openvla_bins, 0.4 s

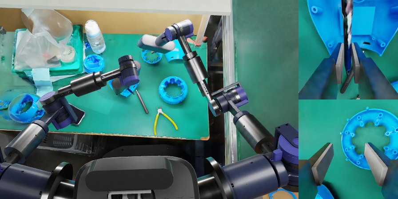R -6 -253 1350, -30 4 95, 94 16 29, 43. L -110 -62 1286, -7 28 96, 66 -71 25, 10. Camera 1267, -1 -34 -94

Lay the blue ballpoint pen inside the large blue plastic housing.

113 131 164 128 128 128 114 130 135 153 128 129 129 0
